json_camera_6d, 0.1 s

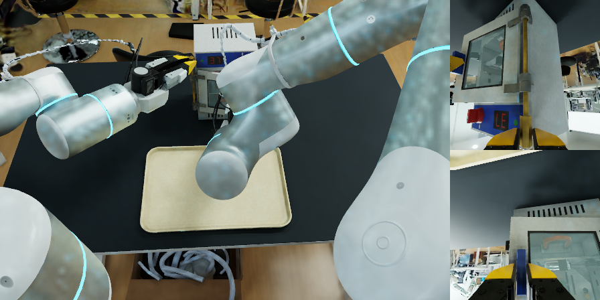R 57 -128 1034, 16 -35 92, -98 -16 11, 10. L -90 -226 968, 62 -45 64, -77 -51 39, 13. Camera 857, 1 -62 -79
{"right": {"position": [0.057, -0.128, 1.034], "rotation": [-0.108, 0.924, 0.367, -0.981, -0.158, 0.109], "gripper": 0.010}, "left": {"position": [-0.090, -0.226, 0.968], "rotation": [-0.151, 0.732, 0.664, -0.767, -0.511, 0.388], "gripper": 0.013}}

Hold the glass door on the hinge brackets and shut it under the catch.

{"right": {"position": [0.057, -0.128, 1.034], "rotation": [-0.109, 0.924, 0.367, -0.981, -0.158, 0.108], "gripper": 0.000}, "left": {"position": [-0.091, -0.223, 0.972], "rotation": [-0.151, 0.732, 0.665, -0.767, -0.511, 0.388], "gripper": 0.000}}
